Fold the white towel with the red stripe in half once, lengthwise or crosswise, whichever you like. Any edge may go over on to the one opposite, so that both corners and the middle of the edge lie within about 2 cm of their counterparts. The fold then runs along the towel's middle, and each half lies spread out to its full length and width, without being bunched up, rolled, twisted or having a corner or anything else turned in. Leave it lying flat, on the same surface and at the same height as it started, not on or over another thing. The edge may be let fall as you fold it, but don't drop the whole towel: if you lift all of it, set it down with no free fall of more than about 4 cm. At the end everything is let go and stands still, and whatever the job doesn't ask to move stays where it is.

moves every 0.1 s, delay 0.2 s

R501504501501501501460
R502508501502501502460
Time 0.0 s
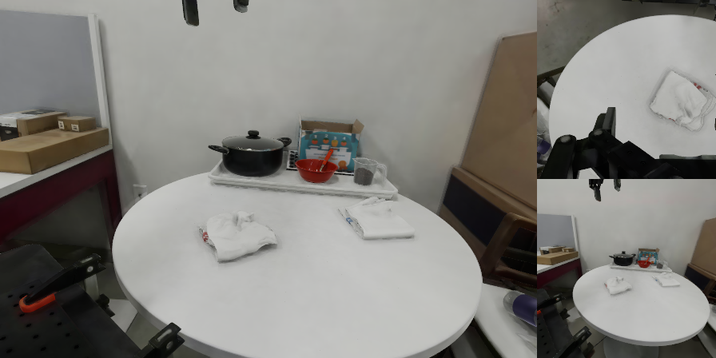C520 R481486369511598486417517553085e410407277

R506520503505503504460
R509531506508504506460
R513547509512506510460
R516559511515507513470
R519570512518508515479
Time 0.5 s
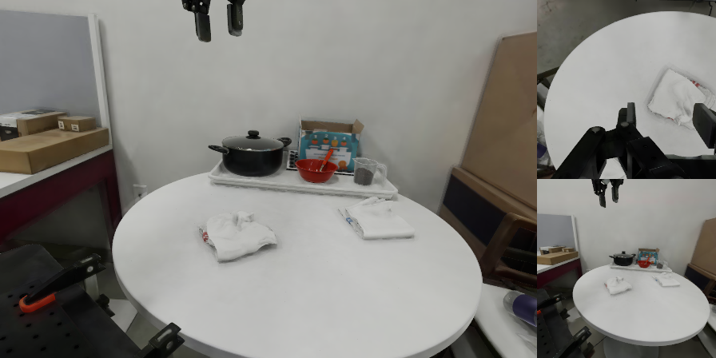C520 R483492369507599489418512556048e412406278

R521577513519509517489
R522581513520509517500
R522582515520510517500
R522583516520510516500
R521583518519509516500
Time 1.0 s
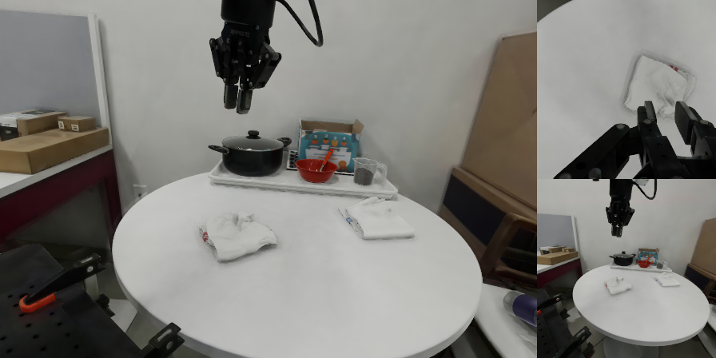C520 R489519373486598512426482564022e423405286

R522584519519509515500
R523585520518509514500
R525585523518509513500
R526585524517508513500
R522579524517507513500
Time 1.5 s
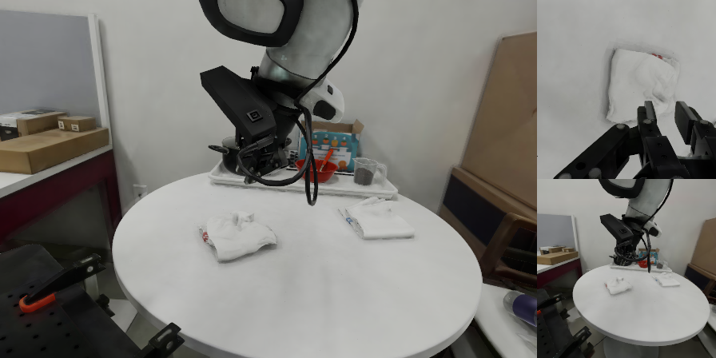C520 R493552378467585542446447565022e445411309

R519572525517507513500
R515562524516506511500
R512553524515505509500
R509542522511504506500
R507534521508502503500
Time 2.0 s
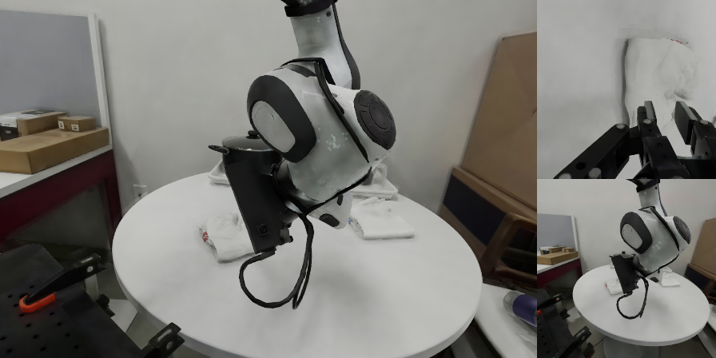C520 R497576383460571558461430559022e465426327

R506522518505501501500
R505513516504500500500
R505505513504500499500
R505501510504501499500
R505499508504501499500
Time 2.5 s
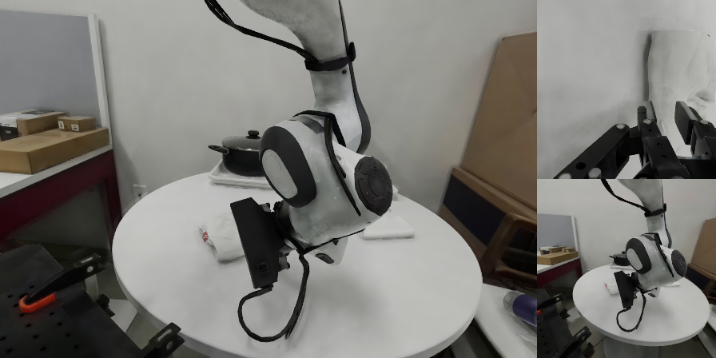C520 R497588386458566562465425557022e474438332

R505498507503501499500
R504498507503501500500
R504498506503501500500
R503498505
R502499503
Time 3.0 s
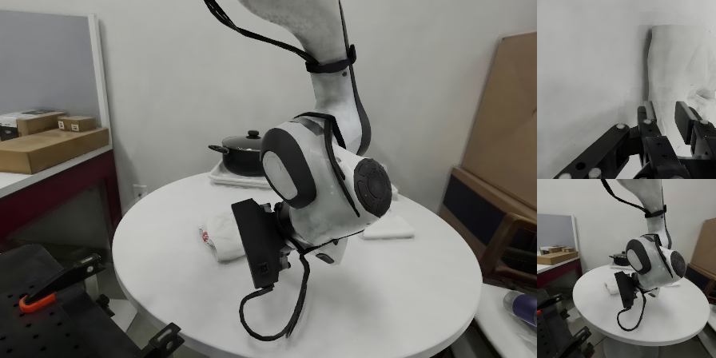C520 R497588388458566563465425556022e474438333

R501500502
hold
hold
hold
hold
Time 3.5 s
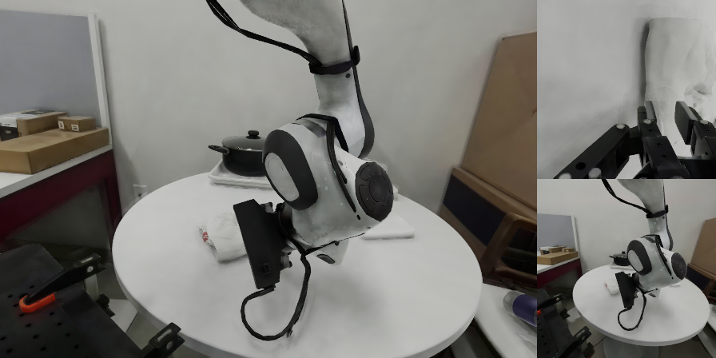C520 R498588389459564565466423554022e475439332

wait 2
R500502504
R500505508
R498508510
R496512510
R496514507
R498515504
R500514502
R501512501
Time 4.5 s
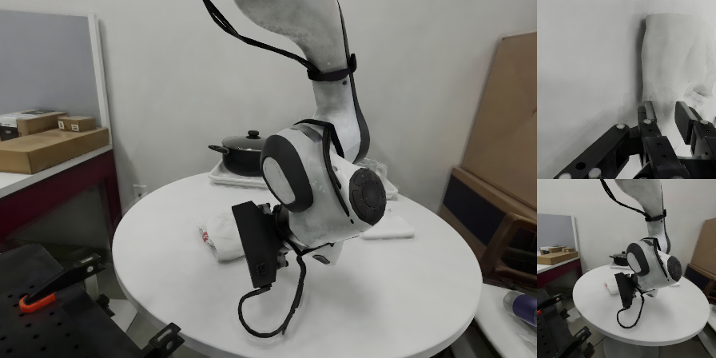C520 R497590392458563565467422553022e476441334

R502508500
R501506500
R501504500
R501503500
R501503499
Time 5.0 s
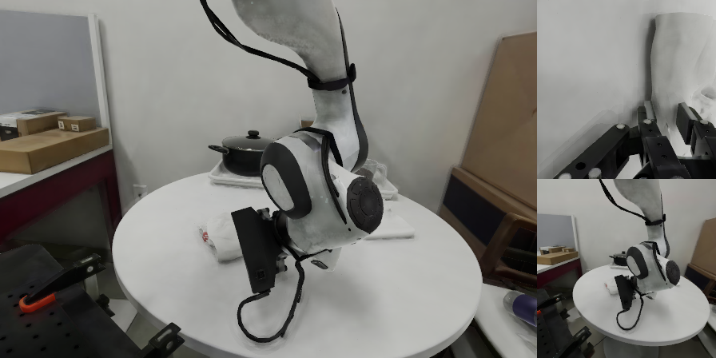C520 R497592393458563565467422553022e477443335

R501503499
R501503499
R501503499
R500502499
hold
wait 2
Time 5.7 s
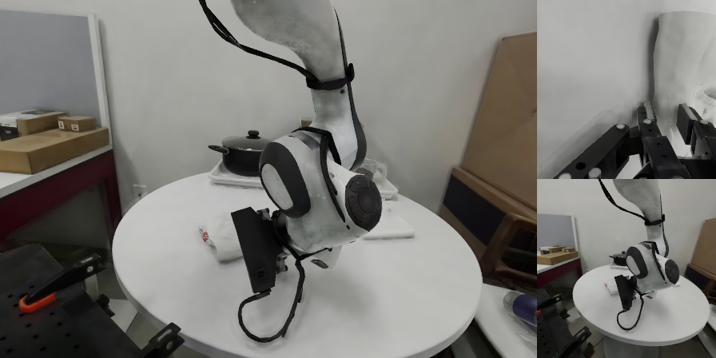C520 R497593393459564564466423554022e476443335

hold
R500500500500500500478
R500500500500500500478
R500500499500500500482
R500501498500500500491
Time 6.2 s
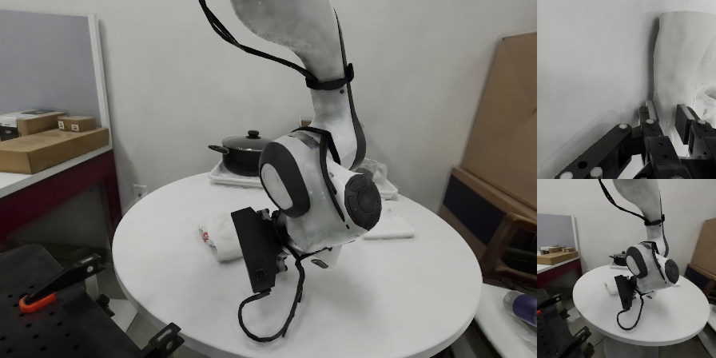C520 R497593393459564564466423554014e476443335

R500501498500500500491
R500501498500500500491
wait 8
R500499499498500499491
R500497500496499498491
R501492500490498494491
R501486500484497490491
R501478501476496485491
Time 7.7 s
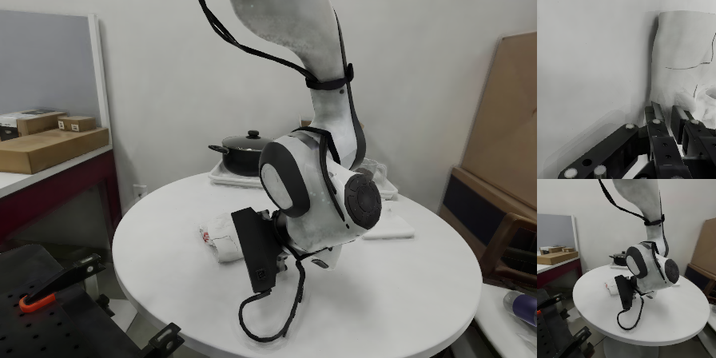C520 R498594392460566563464425555010e474442336

R500470502470494482491
R497462508465492478491
R494456514463491475491
R490457518464491473491
R489465515474494479491
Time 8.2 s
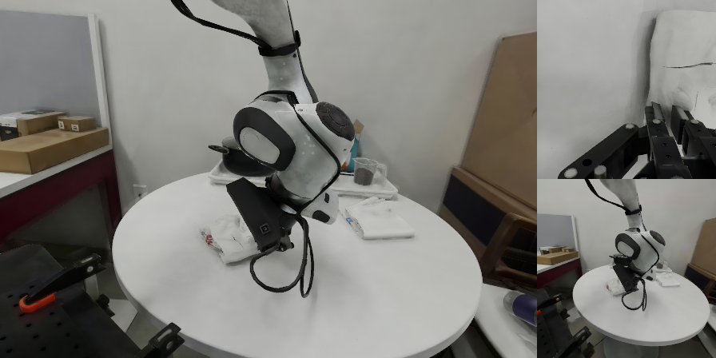C520 R500589393475592530443461572009e458435342

R489469514474494477491
R491473511472493473491
R493472513467492468491
R486475518466491464491
R485478522465490461491
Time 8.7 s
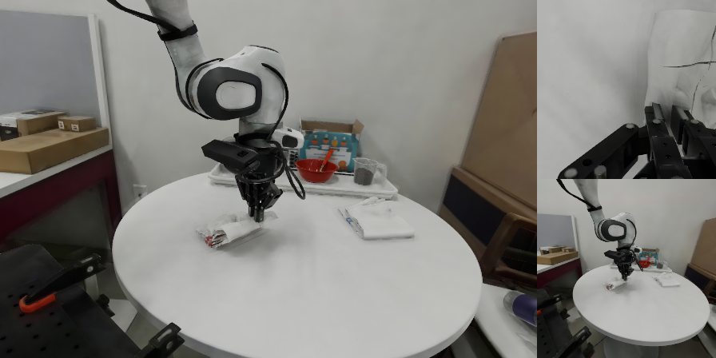C520 R497577399507599492428510569009e429432350

R488484524465489457491
R493488523465489454491
R495492522467489451491
R495494523468489449491
R493499523471490449491
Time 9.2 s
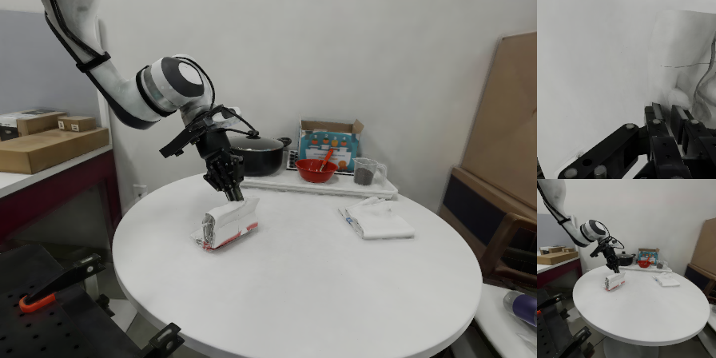C520 R485572406553575460437566541009e395450357

R491502524474490450491
R487507524483491462491
R482513525490491475491
R477511524496495485491
R473506523499498491491
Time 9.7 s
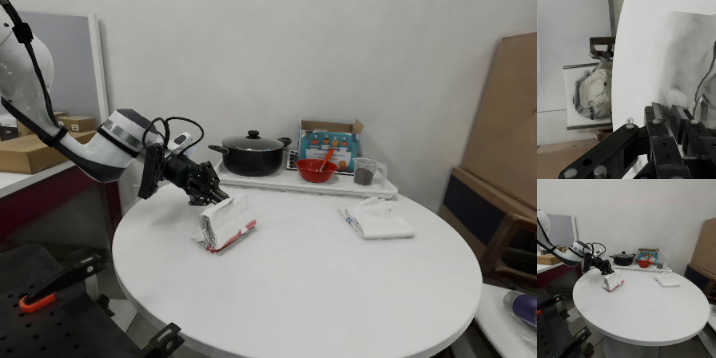C520 R479577412585528456474596510009e377481358

R470502523501501495491e514506509
R468501522501502496491e516501510
R471501519502502497491
R475502517502503498491
R479503515502502498491
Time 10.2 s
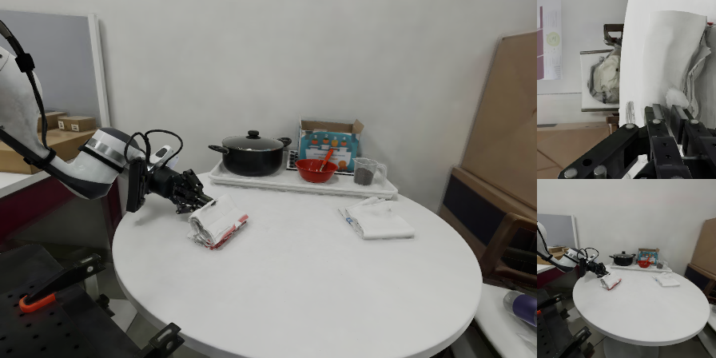C520 R469581417588522458479598507009e376490358

R481505513503502499491
R484507511503502500491e517498510
R486508509503502500491e517496511
R488508507503502501491
R489507506504502502491
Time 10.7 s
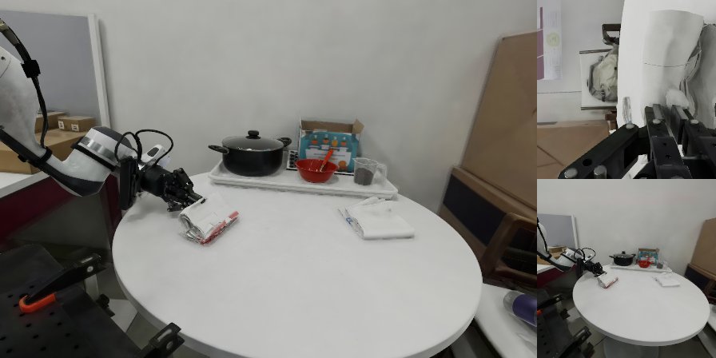C520 R463582421588521458480598507009e378492359

R490506506504502502491
R490505505504502502491
R491504504504502502491
R491504504503502502491
R491503504503502501491
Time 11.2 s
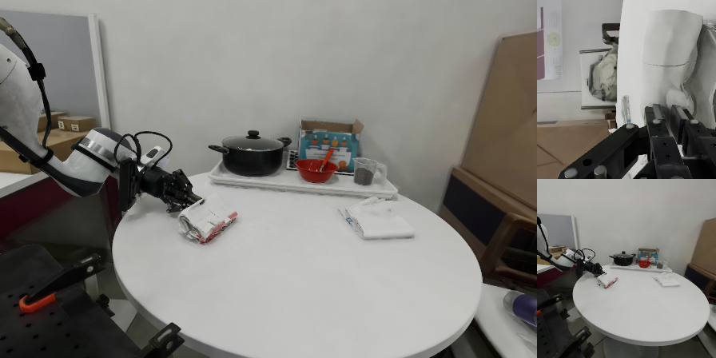C520 R462583422588522458480598507009e379492360

R491503503503502501491
R492503503503502501491
R492503503503502501491
R492503503503502501491
R492503503503502501514
R492503503503502501507
R492503503503502501507
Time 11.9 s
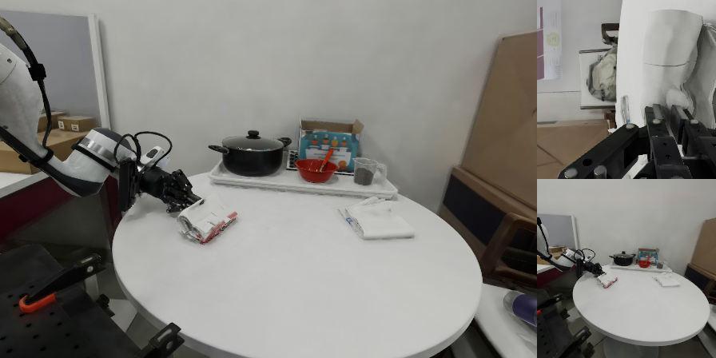C520 R462583422588522458479598507009e380492360

R496497503503502500500
R500492501
R501491499
R500493498
R499496497
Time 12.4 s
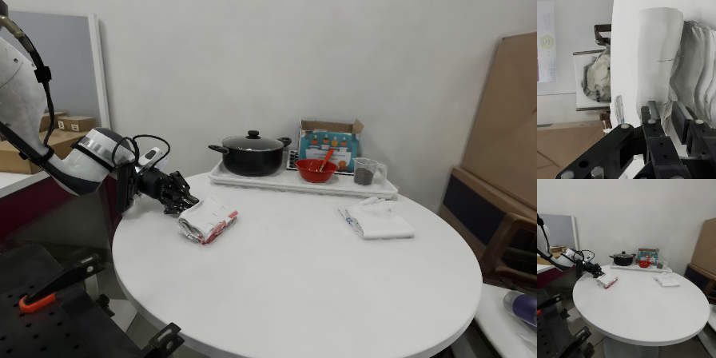C520 R460585424587525458478597511016e382491361

R499499497
R500501497
R501500498
R498499500501501500500
R494497502503502500500
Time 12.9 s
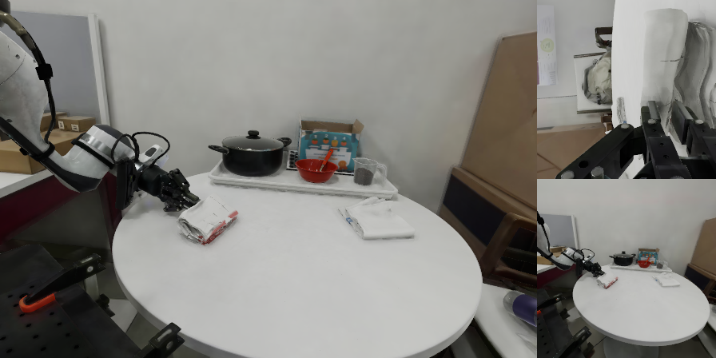C520 R459584423587525457478597511016e382490362

R488495506503502500500
R482494509
R479489511503501504500
R478486511504501508500e499474499
R485481506509501519500e499439495
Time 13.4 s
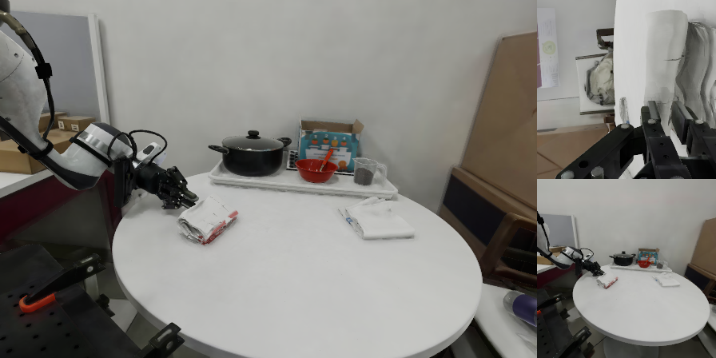C520 R457582425587525457479597513016e382487362

R492477501514501528500
R506475492520500540500
R515474480524500550500
R529484466526501557510
R540492454527501561510
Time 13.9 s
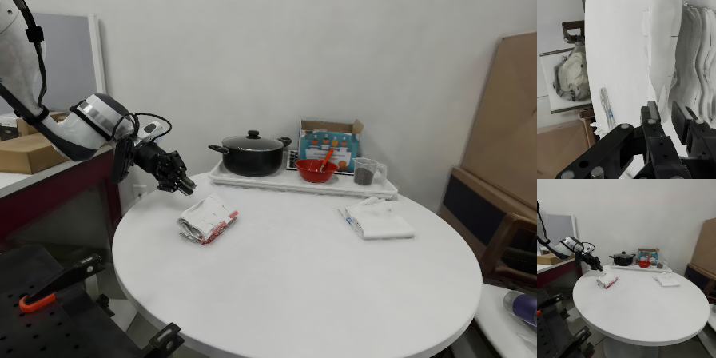C520 R455576431579550465457587526016e385470360

R534506455526500557507e609402467
R520514467526500551500e612432470
R503518484523499540500
R495521496520499531500
R493524502514499518500
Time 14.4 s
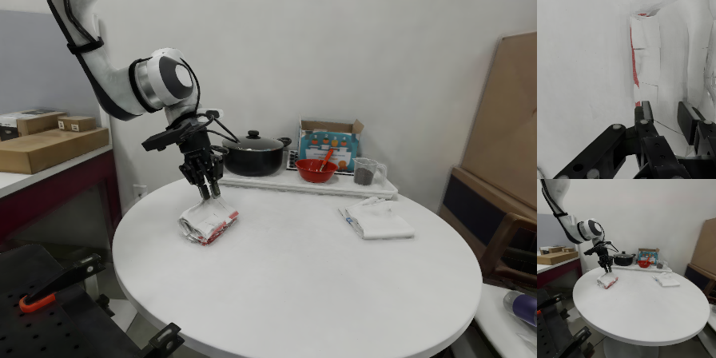C520 R469578419521597488414524545026e416434353

R494528503508499509500
R497528503504499503500
R500528503503500501500
R505525503
R511521503
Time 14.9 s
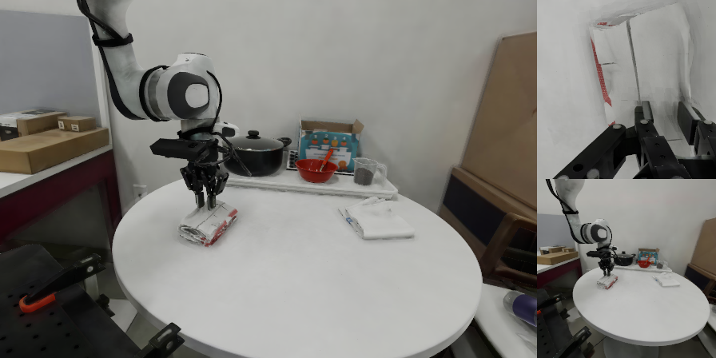C520 R464585420505600498411505546026e431432352

R514516502
R514514502
R514514502
R514514502
R514514502
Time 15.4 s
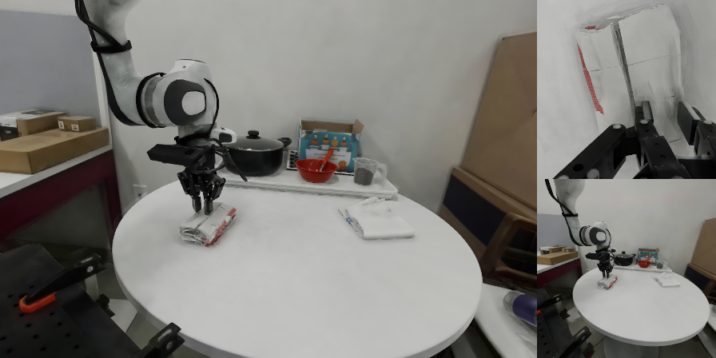C520 R464586420505600498411505546026e431433353

R513513502
R512513501
R511513501
R511513501
R511501501
R511489501
R511464500501500499540
R510441499500500499540
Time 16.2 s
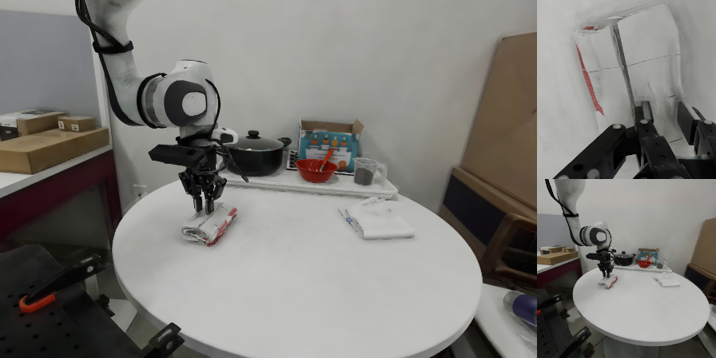C520 R464586420504600499411504546026e431432351

R507426496499500499540
R503419492499500500540
R500434488499500500537
R500451485499501500528
R501473485498502499519
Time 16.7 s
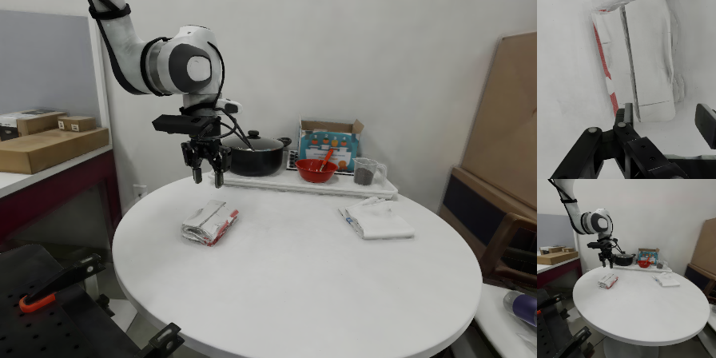C520 R466565424505600501411504545065e429424344

R502488486498502499510
R503497488498502499500
R503499489498502499500
R504498491498502499500
R504497492
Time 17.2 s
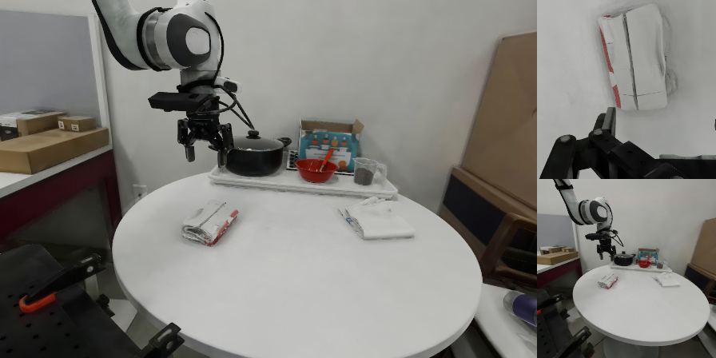C520 R465559422504600501411503545085e429419337

R503497494
R502497496
R500498497
R500498498
hold
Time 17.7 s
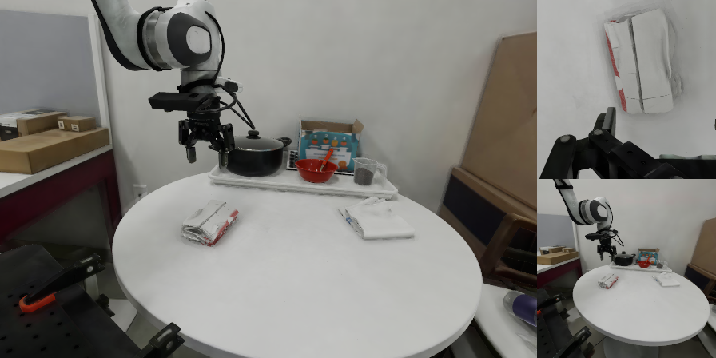C520 R467558421505600500411505546085e428419337

hold
hold
hold
hold
hold
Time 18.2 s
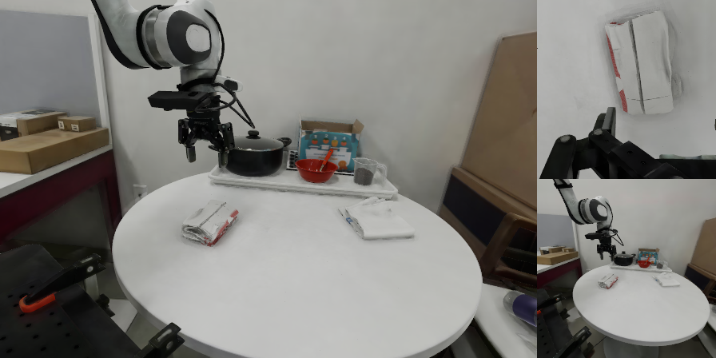C520 R467558420505600499411505546085e428418336

hold
hold
hold
hold
hold
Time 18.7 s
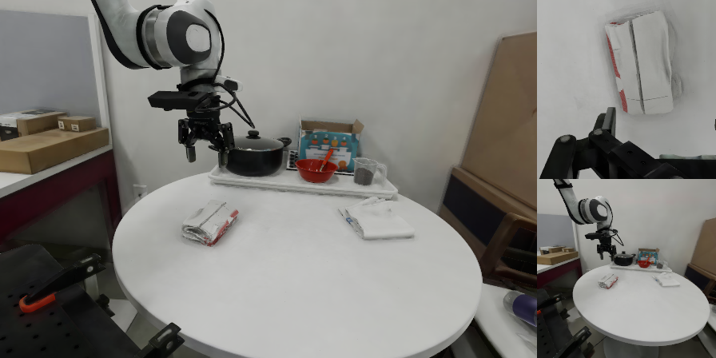C520 R467558420505600499411505546085e428418336

hold
hold
hold
hold
hold
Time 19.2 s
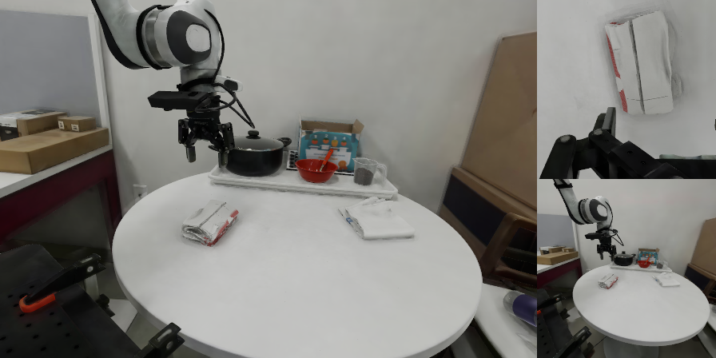C520 R467558420505600499411505546085e428418336

done
